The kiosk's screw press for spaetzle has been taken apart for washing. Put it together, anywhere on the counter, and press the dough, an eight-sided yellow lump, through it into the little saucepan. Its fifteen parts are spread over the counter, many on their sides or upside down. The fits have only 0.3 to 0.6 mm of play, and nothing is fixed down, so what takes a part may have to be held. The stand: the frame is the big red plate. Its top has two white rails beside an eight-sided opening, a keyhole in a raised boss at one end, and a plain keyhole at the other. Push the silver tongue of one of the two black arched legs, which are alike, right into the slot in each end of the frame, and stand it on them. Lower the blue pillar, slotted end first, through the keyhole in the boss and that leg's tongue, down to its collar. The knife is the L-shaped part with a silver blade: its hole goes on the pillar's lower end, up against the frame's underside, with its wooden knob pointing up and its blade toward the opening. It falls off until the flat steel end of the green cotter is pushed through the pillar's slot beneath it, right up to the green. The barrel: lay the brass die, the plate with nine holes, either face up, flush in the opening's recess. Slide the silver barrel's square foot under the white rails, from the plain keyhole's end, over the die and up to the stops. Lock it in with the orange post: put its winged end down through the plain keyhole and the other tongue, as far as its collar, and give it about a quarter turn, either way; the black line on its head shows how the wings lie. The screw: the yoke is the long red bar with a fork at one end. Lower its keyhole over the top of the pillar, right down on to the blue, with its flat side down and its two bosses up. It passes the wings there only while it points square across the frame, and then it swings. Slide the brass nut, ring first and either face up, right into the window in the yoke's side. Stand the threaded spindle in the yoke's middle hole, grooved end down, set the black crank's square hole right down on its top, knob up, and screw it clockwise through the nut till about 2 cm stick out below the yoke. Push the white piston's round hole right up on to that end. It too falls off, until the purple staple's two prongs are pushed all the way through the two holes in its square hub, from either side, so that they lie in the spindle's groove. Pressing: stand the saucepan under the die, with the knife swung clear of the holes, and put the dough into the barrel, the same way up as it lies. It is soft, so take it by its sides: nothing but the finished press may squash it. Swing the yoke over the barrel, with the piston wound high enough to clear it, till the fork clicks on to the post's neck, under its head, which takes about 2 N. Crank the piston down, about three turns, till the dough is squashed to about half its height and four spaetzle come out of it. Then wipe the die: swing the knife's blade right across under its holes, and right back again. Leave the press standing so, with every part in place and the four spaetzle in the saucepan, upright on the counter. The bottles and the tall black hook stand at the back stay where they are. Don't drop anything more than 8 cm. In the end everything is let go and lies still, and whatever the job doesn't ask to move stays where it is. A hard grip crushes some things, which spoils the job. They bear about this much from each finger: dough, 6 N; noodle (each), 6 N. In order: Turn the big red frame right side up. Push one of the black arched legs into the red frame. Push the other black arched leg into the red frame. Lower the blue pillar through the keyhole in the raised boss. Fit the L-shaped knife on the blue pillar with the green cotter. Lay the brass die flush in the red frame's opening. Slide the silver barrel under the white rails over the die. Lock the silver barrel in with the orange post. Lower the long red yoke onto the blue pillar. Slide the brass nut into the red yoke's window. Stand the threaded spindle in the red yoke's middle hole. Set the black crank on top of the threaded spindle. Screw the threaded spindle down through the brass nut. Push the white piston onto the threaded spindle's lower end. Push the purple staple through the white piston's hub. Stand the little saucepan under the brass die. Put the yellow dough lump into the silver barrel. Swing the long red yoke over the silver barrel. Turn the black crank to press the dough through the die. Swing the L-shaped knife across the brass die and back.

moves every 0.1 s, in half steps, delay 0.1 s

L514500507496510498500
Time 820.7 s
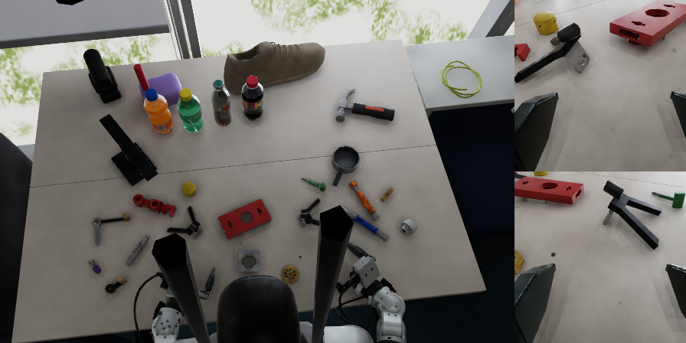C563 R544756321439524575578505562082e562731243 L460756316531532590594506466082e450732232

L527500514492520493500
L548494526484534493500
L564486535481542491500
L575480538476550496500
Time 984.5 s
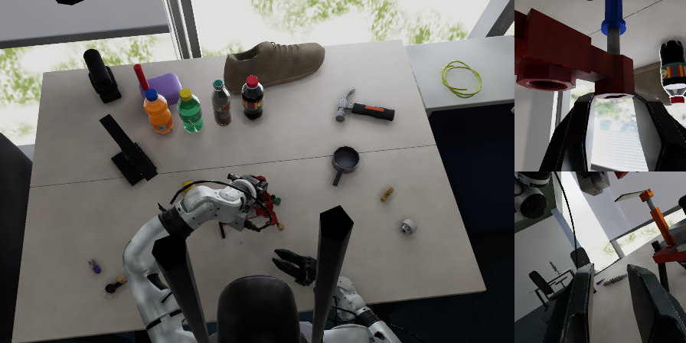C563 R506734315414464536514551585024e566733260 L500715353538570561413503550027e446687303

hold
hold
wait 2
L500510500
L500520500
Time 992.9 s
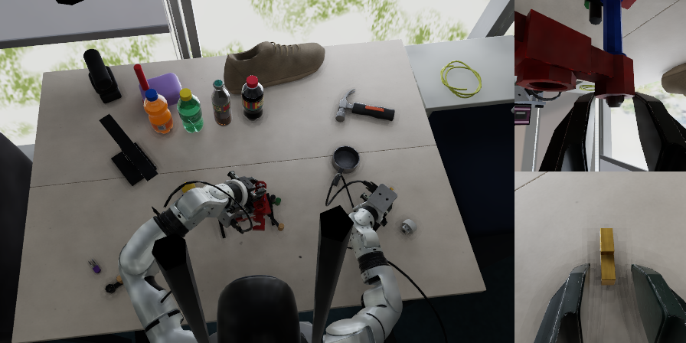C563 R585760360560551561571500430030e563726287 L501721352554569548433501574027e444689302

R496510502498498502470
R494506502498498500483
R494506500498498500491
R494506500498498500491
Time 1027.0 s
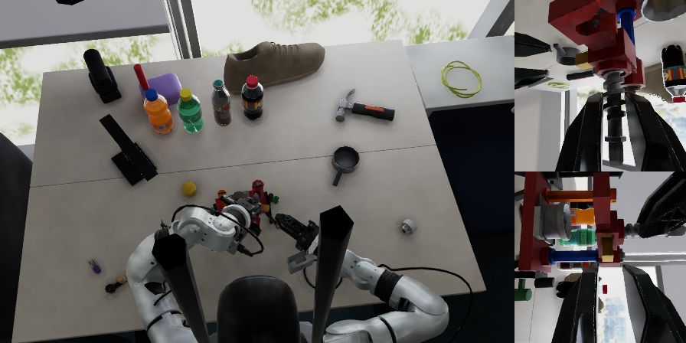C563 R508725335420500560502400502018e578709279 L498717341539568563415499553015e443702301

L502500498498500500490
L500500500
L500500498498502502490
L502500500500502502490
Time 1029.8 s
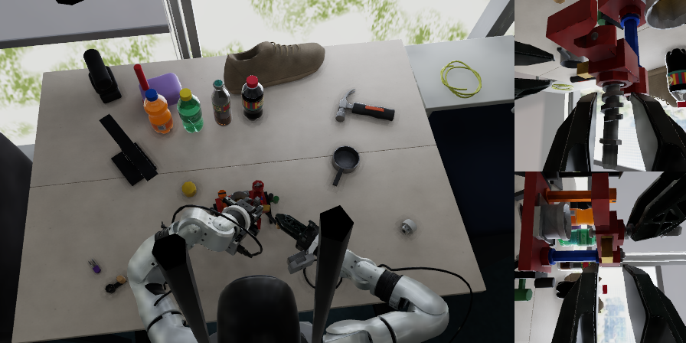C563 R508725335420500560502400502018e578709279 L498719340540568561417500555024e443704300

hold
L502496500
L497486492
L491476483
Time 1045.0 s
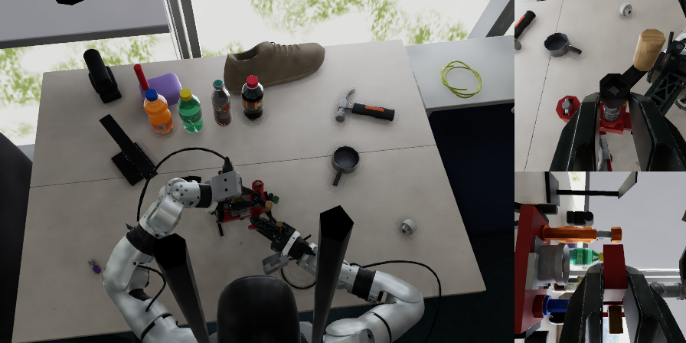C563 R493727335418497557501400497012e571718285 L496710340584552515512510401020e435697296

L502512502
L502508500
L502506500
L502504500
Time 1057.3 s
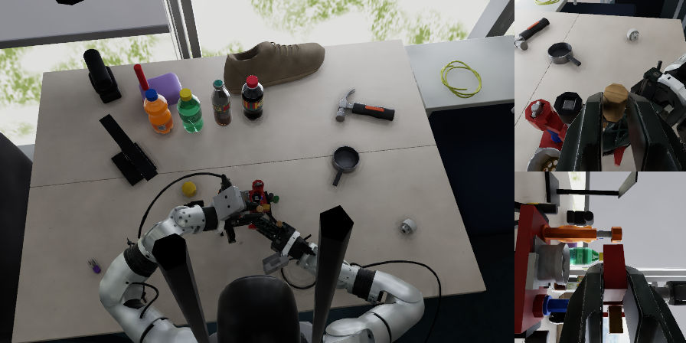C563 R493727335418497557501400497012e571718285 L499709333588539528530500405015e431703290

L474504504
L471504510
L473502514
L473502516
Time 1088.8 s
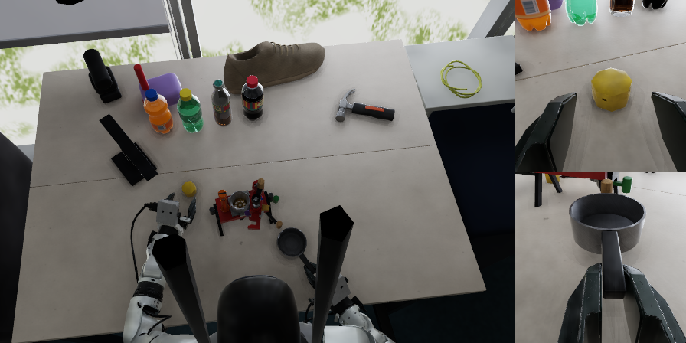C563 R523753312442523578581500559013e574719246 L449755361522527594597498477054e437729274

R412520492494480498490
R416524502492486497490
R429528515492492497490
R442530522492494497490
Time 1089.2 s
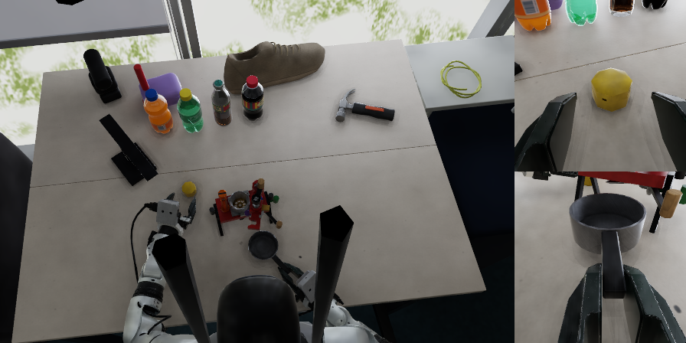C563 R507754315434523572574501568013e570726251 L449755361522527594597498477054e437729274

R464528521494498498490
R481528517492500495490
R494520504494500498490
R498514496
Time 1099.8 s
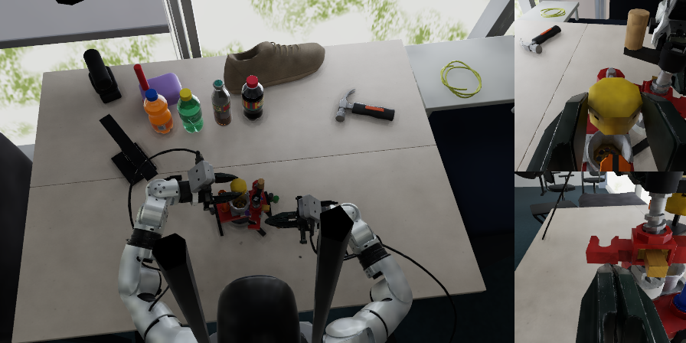C563 R501727332401510499499502600000e567720290 L487717351594526522524497403036e438708295

L498494502
hold
hold
hold
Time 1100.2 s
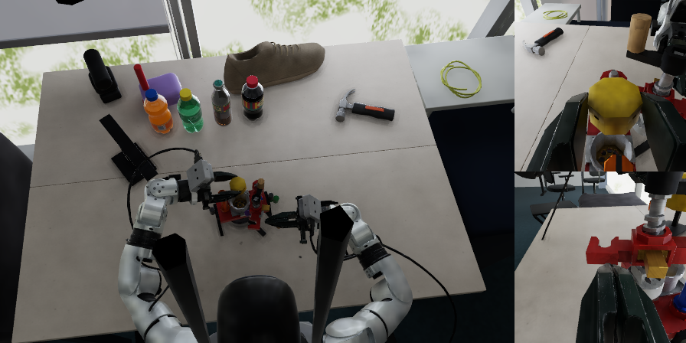C563 R501727332401510499499501600000e567720290 L487716351594526522524497403036e438709295

hold
L500512498502502502500
L500526498502504502500
L500544498
L498560500
L498558502
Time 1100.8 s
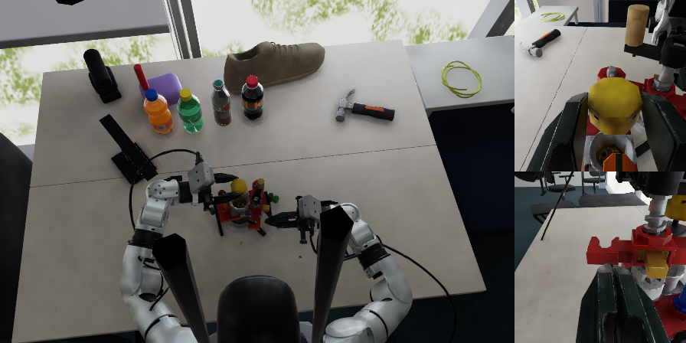C563 R501727332401510499499501600000e567720290 L488721351595525521522499402036e439711295

L498550502
L498544502
L496540500
L498534500
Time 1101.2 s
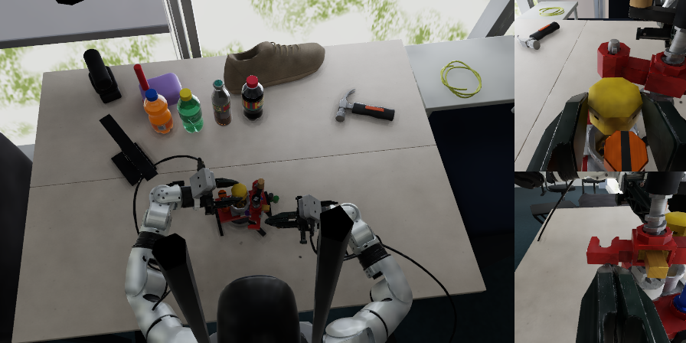C563 R501727332401510499499502600000e567720290 L487726351595524521522499402036e441713295

L498532498
L498530498
L498532498
L500532498
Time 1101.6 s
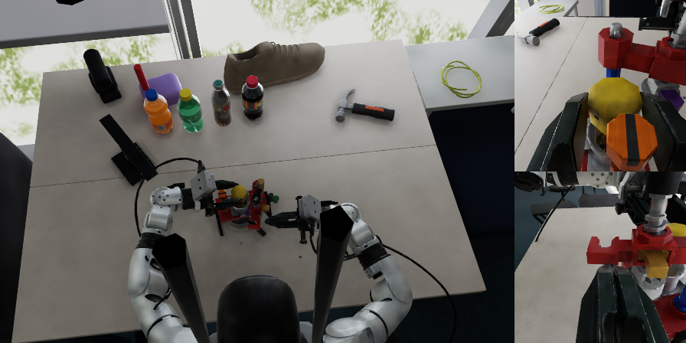C563 R501727332401510499499502600000e567720290 L487729352595524521522499402036e442714295

L500526496
L498520496
L498516496
L498514496
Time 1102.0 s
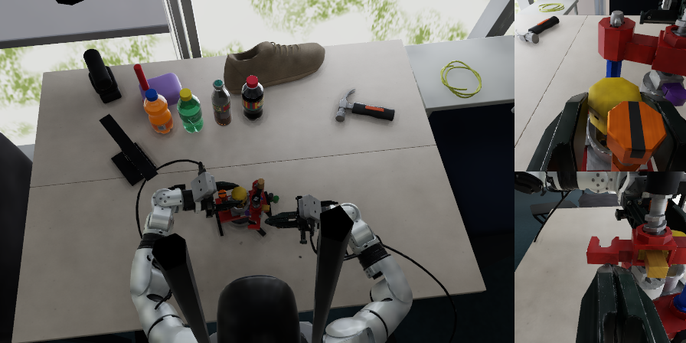C563 R501727332401510499499502600000e567720290 L487731352595524521522499403036e442715295

L500514496
L500514496
L500510496
L500506498
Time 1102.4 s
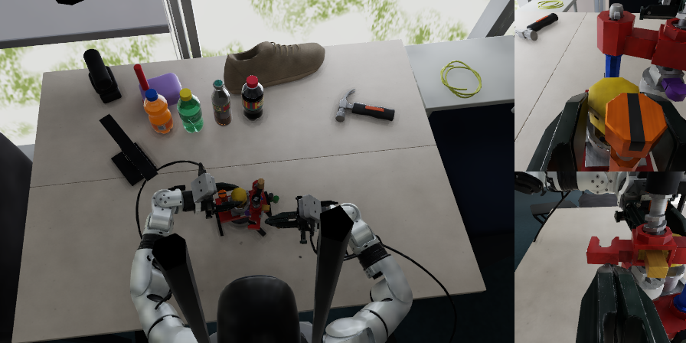C563 R501727332401510499499502600000e567720290 L487732351594526521522499402036e442715295

hold
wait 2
L500506500
L500514500
L498512500
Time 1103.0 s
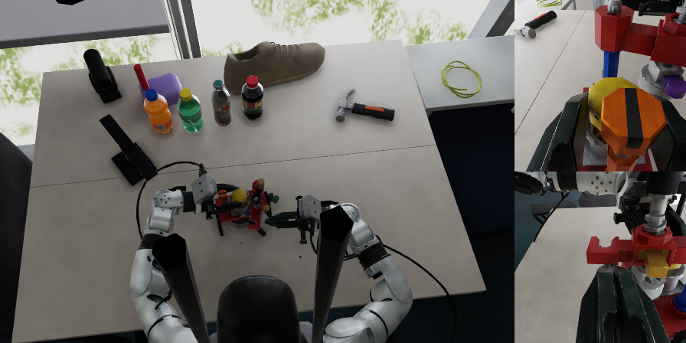C563 R501727332401510499499502600000e567720290 L487733351594526521522498402036e442715295

L498512500
L498514500
L500514500
L500514500
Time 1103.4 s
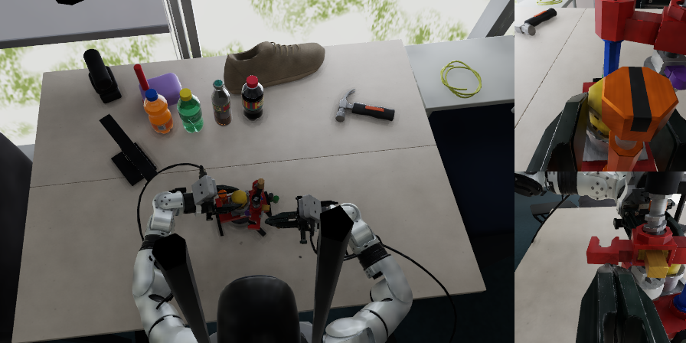C563 R501727332401510499499502600000e567720290 L487736351594526521522498402036e443716295

L500514500
L500512500
L500506500
hold
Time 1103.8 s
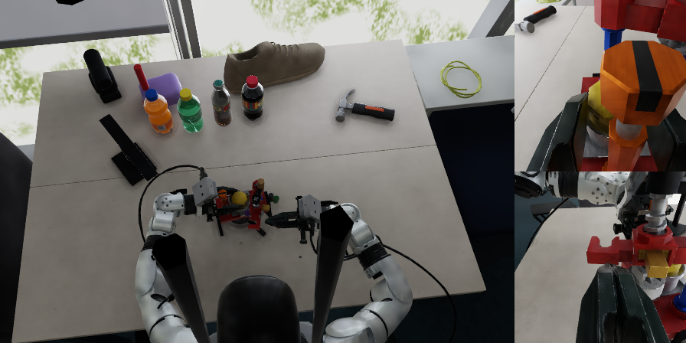C563 R501727332401510499499502600000e567720290 L487737351594526521522498403036e444717295

hold
hold
L500502500500500500507
L500500500500500500507
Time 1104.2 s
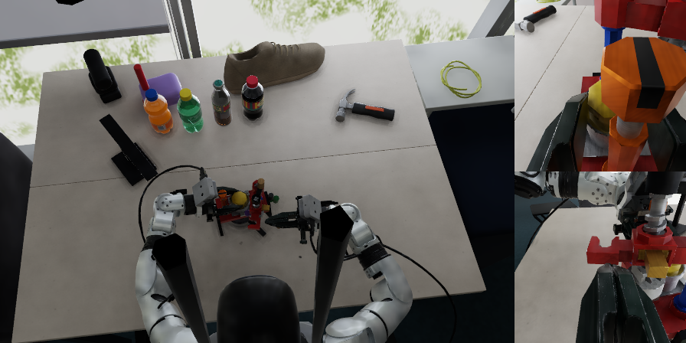C563 R501727332401510499499502600000e567720290 L487737351594526521522498403037e444717295

L500500500500500500505
hold
hold
hold
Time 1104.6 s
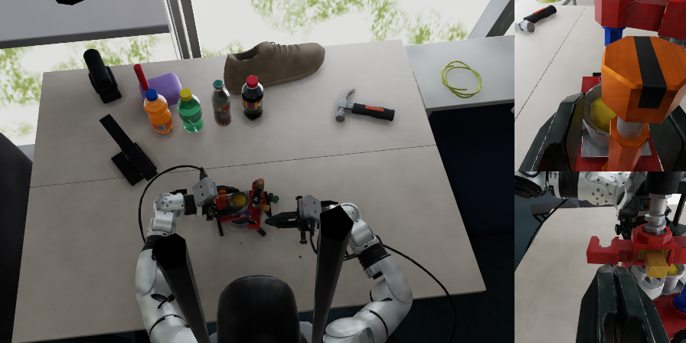C563 R501727332401510499499502600000e567720290 L487737351594526521522499403042e444717295

L488496497
L478492494
L478490496
L480486497
L482488497
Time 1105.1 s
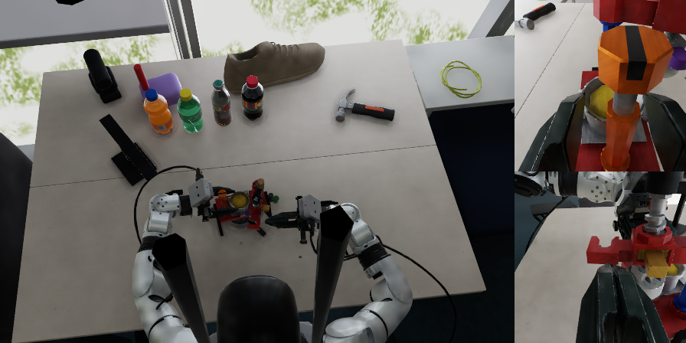C563 R501727332401510499499502600000e567720290 L484737350594527520522498402042e443716295

L480488499
L482488499
L486490501
L486488501
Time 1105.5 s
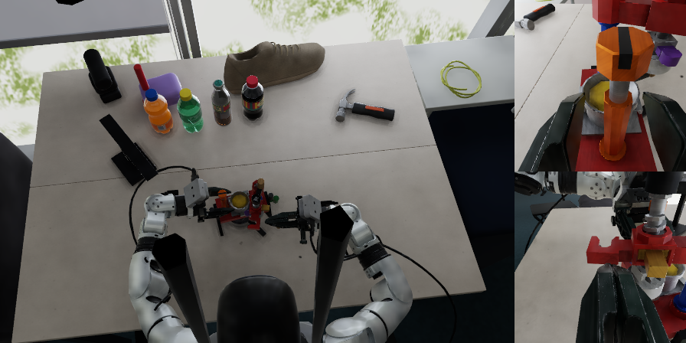C563 R501727332401510499499502600000e567720290 L481736350594527520521499402042e441716294

L486490499
L486490499
L492492501
L496494502
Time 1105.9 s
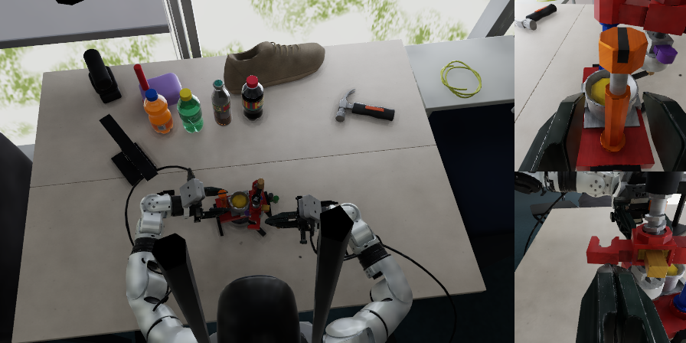C563 R501727332401510499499502600000e567720290 L480735349594527520521498402042e440715294

L496494502
L496494502
L496494502
L498496502
hold
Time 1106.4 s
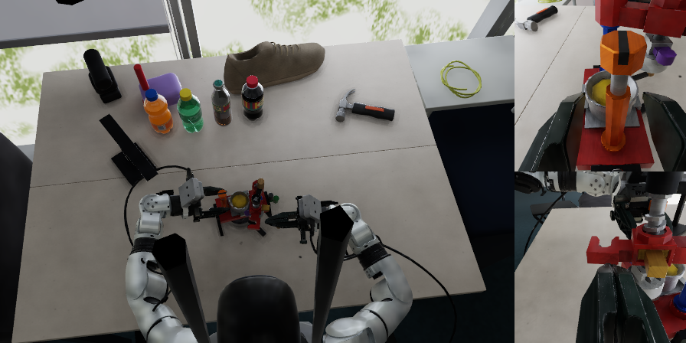C563 R501727332401510499499502600000e567720290 L480734349594526521522498402042e439716292

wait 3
R498500498 L488500495500486498500
R498500496 L477500490500472496500
L469500482505452490496
L471498480509438485500
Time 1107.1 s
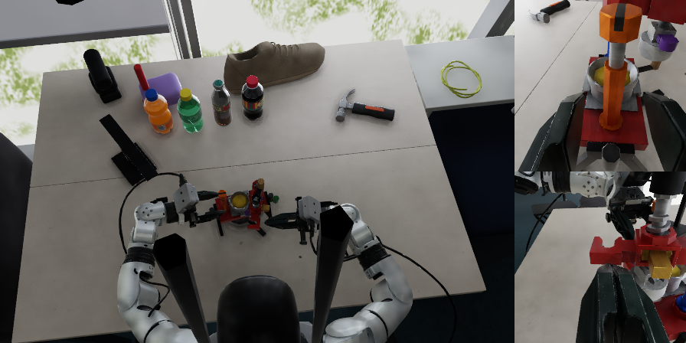C563 R501727331401510498498501600000e567720289 L474738346588525540542496410040e433718282

L471500480509428489493
L471500484506426494495
L473504486504434504500
L473508488499444512500
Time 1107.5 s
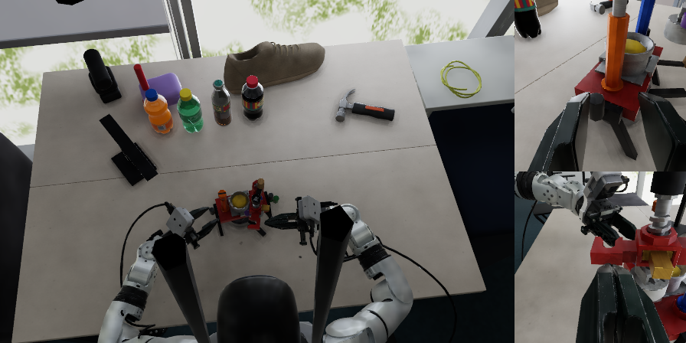C563 R501727331401510499499501600000e567720289 L469742342567524570573495432035e427721268

L480506495499458512500
L484506499499468508500
L492504501502482504500
L496502500502492504500
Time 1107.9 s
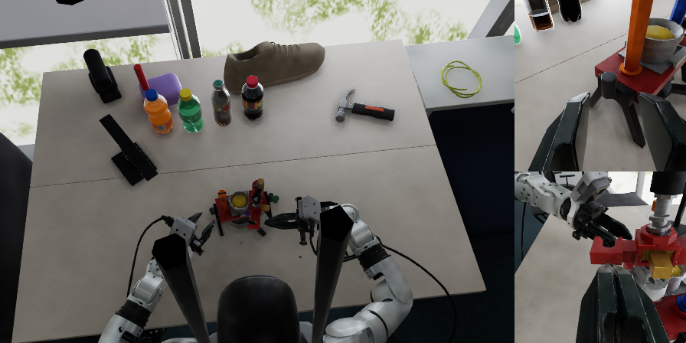C563 R501727331401510499499501600000e567720289 L466743341550528582586499448035e427721262

hold
hold
hold
hold
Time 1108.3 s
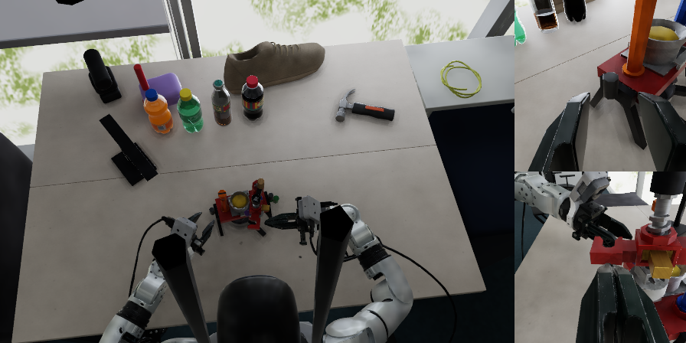C563 R501727331401510499499501600000e567720289 L466743341549528583586500449035e427722262

hold
hold
hold
hold
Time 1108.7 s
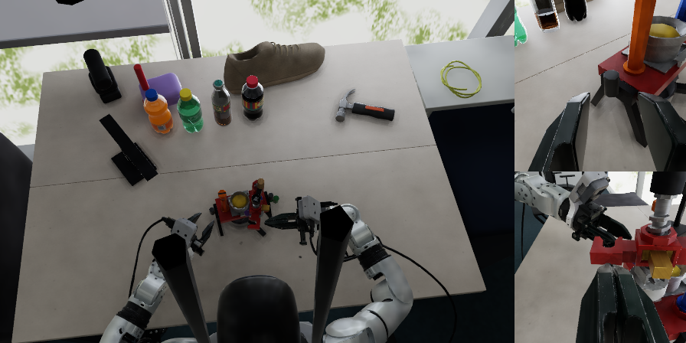C563 R501727331401510499499501600000e567720289 L466743341548528583586501449035e427722262

L505502510500500498500
L509504517
L509506517
L507510513
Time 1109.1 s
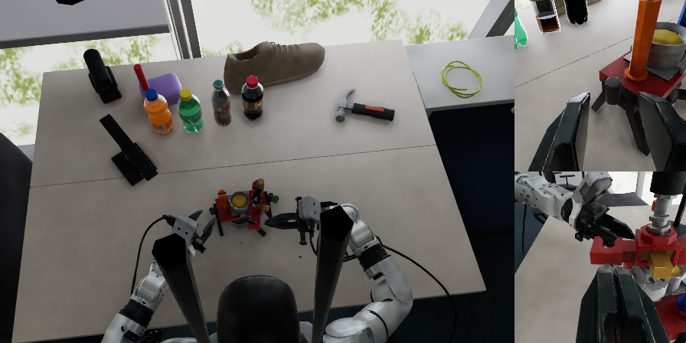C563 R501727331401510499499501600000e567720289 L467743343548527583587500450035e428723264

L509510513
L509508515
L507508513
L507508513
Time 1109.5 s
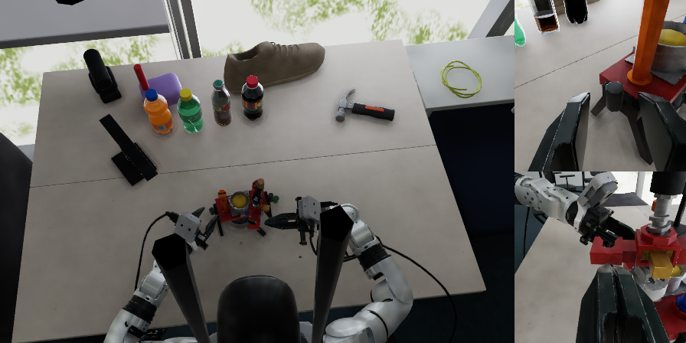C563 R501727331401510499499501600000e567720289 L468744346548527583587500450035e429724266

L509506513
L507504509500502498465
L504504502500502498465
L502500500500502500479
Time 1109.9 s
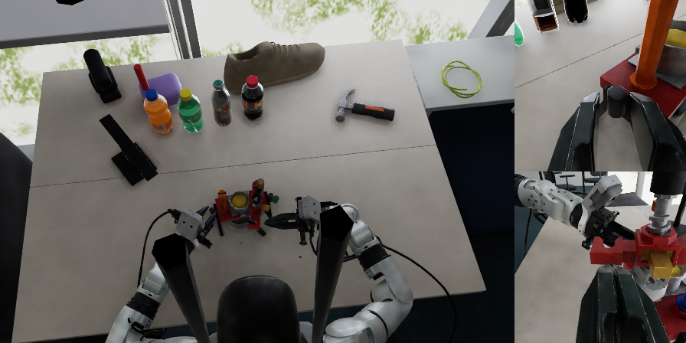C563 R501727331401510499499501600000e567720289 L469745347549527583586499450013e430725267

L502500500500500500488
L502500500500500500488
L502500500500500500488
hold
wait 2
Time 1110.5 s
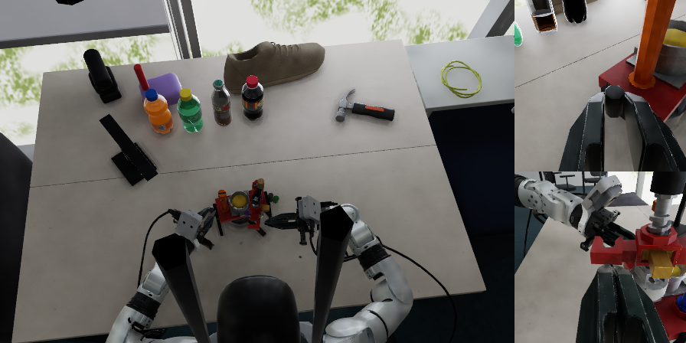C563 R501727331401510499499501600000e567720289 L469745347548527583586499450013e430725267

hold
R490500499500512500500 L502502500
R480500499500526500500 L502504500
R464496497502536500500 L502506500
R452492500502538500500 L500510500
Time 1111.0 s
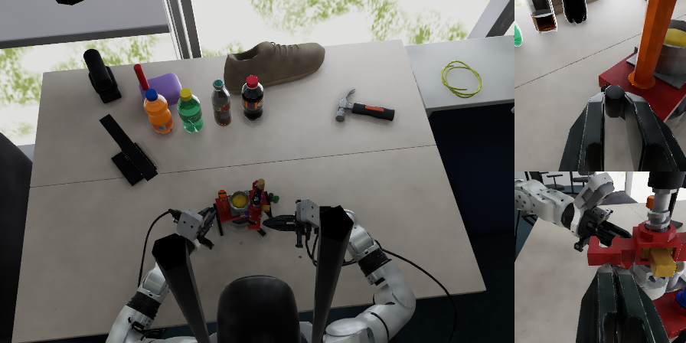C563 R499728331401511512512502599000e568721287 L469745347548527583586500450013e430725267

R445492506502540500500 L500510500
R443498508502542500500 L500508500
R443504512502544498500 L498508500
R447506516502544498500 L498508498
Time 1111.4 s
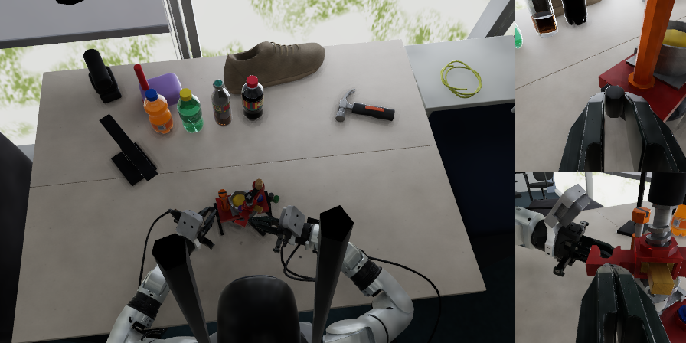C563 R488726334409509541541503591000e565726285 L469745347549526583586500450013e430725267

R450506524502544498500 L498508498
R454502527502542496500 L498508500
R469502518502528496500 L500508498
R477504516502524494500 L498508498
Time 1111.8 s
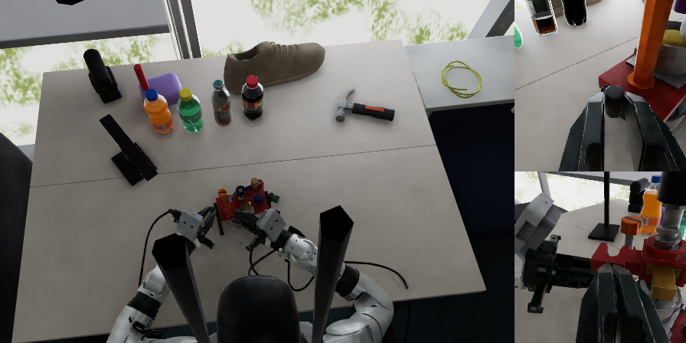C563 R482726338420510559559503580000e558730287 L469745347549526583586500450013e430725267

R478504520502524496500 L500506498
R475500518502522498500 L500506498
R483502513502516498500 L500506498
R487502511504514496500 L500504498
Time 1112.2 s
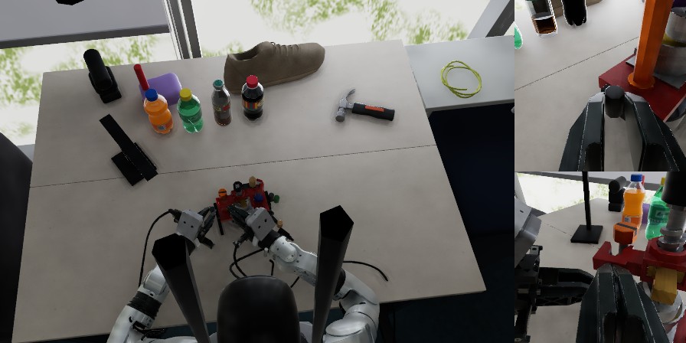C563 R480727342429511570571503571000e551733288 L469745347549526583586500450013e430725267

R485500511504514498500 L500504498
R485498511504514498500 L500504498
R485498511504514498500
R487498509504514496500
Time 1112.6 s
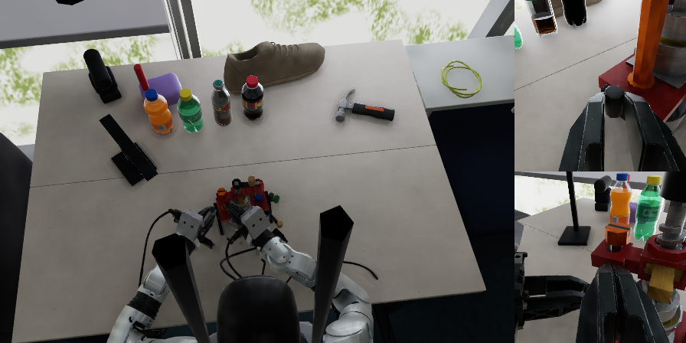C563 R478727345436511576577503564000e547734289 L469745347549526583586500450013e430725267

R487498509504516498500
R490498503504510498500
R492496499
R492496497
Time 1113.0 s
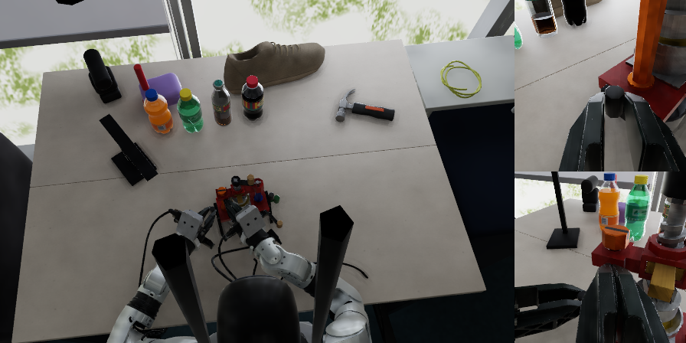C563 R478727346441511580580503559000e544734289 L469745347549526583586500450013e430725267

R492494497
R492494497
R492494495
R492494495
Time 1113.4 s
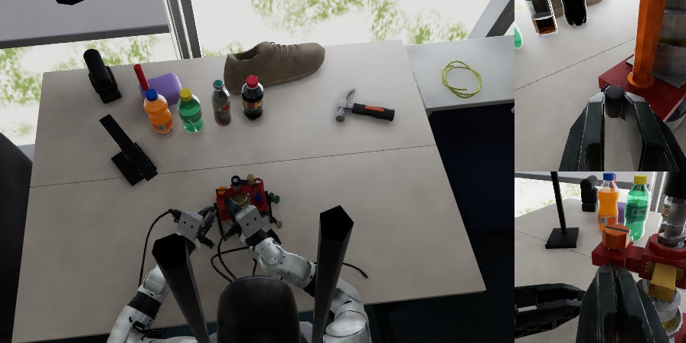C563 R478727346441511580581501559000e544734289 L469745347549526583586500450013e430725267

R494496498
R496496498
hold
hold
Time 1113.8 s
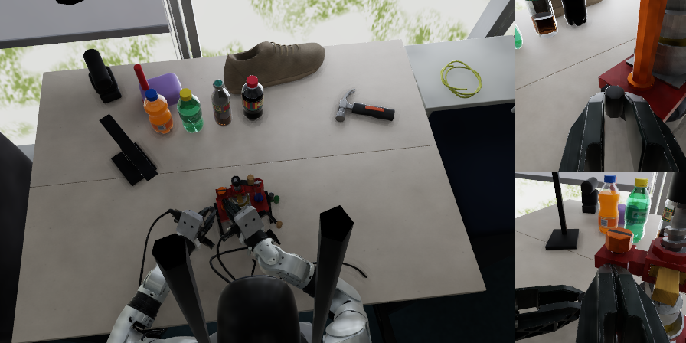C563 R477727346441510580580501559000e545734289 L469745347549526583586500450013e430725267

R507498486
R516496475
R525490466499482488514
R527488462496466476506
R540468469490450469510
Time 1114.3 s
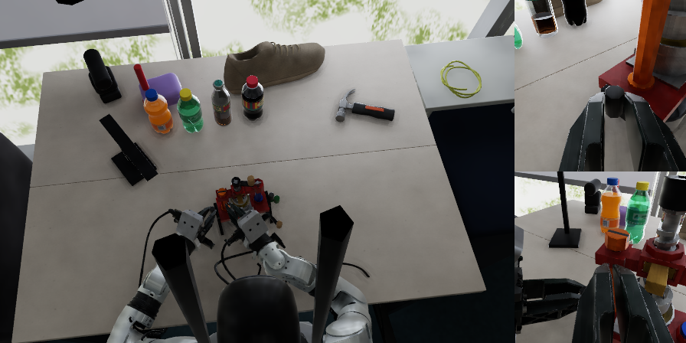C563 R481725342436513575575494565008e550730290 L469745347549526584586500450013e430725267

R548448473484444471505
R567438491470452470517
R572434497460462469513
R569442513460476477517
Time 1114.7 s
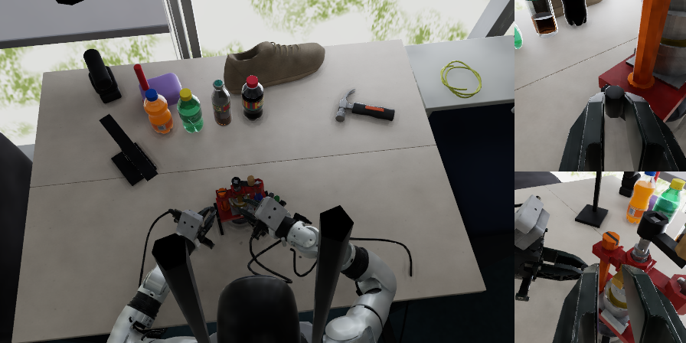C563 R490714340422535551551489586023e561715297 L469745347549526584586500450013e430725267

R562452523463482485511
R542464533472490496507
R527472542480494499500
R511488541488500501500
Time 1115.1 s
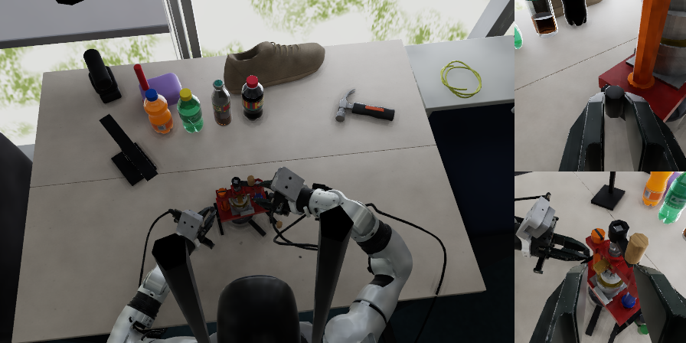C563 R497707343420548535540500592034e563701302 L469745347549526584586500450013e430725267

R501496538494504502500
R498498522
R501494512
R507490509
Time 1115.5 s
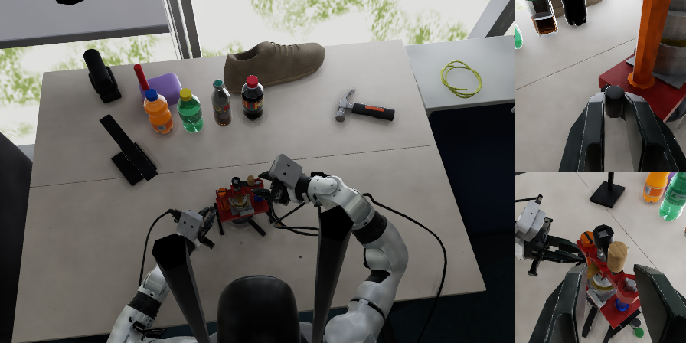C563 R496707347420549534541502591034e561699304 L469745347549526584586500450013e430725267

R505490508
R506490506
R506490506
R504490504
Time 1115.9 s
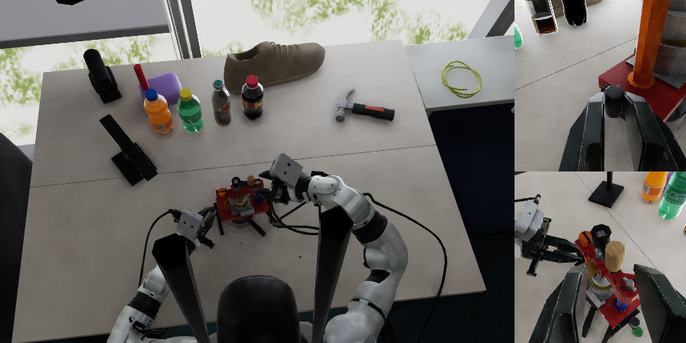C563 R497707348420549535541503591034e561699304 L469745347549526584586500450013e430725267

R504490504
R502494502
hold
hold
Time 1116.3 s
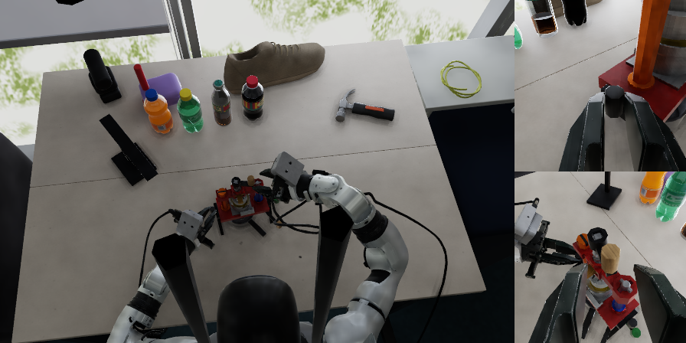C563 R497706348420548535542503591034e561699304 L469745347549526584586500450013e430725267

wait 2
R494506502502496504500
R490510503502492506500
R490512505502492506500
R488516505
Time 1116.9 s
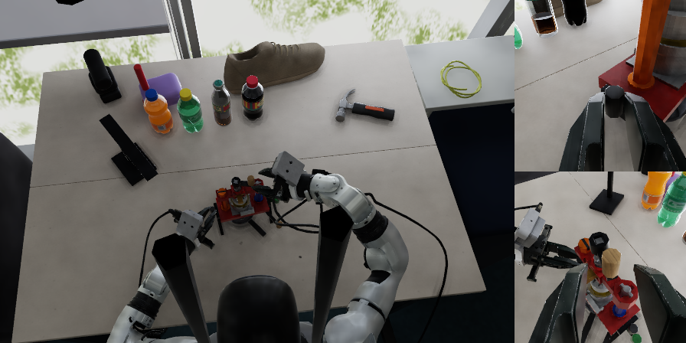C563 R496706349417545533539503592034e561699304 L469745347549526584586500450013e430725267

R486516505
R486516505500498500500
R488514505
R488512503
